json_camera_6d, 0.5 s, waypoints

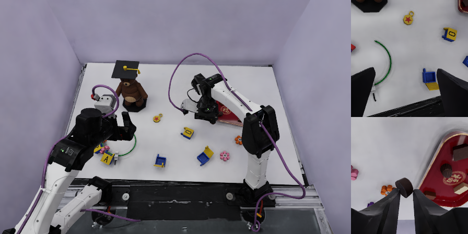R 169 9 978, 1 51 86, 5 -86 50, 16. L -196 35 793, 32 -38 87, 95 6 -32, 87. Camera 949, 0 -52 -86
{"right": {"position": [0.169, 0.009, 0.978], "rotation": [-0.999, -0.038, 0.032, 0.049, -0.862, 0.505], "gripper": 0.016}, "left": {"position": [-0.196, 0.035, 0.793], "rotation": [-0.069, -0.921, -0.384, 0.945, 0.062, -0.320], "gripper": 0.087}}

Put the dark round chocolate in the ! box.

{"right": {"position": [0.109, 0.139, 0.883], "rotation": [-0.824, 0.488, -0.288, -0.567, -0.710, 0.418], "gripper": 0.000}, "left": {"position": [-0.196, 0.034, 0.793], "rotation": [-0.069, -0.921, -0.384, 0.945, 0.063, -0.320], "gripper": 0.087}}
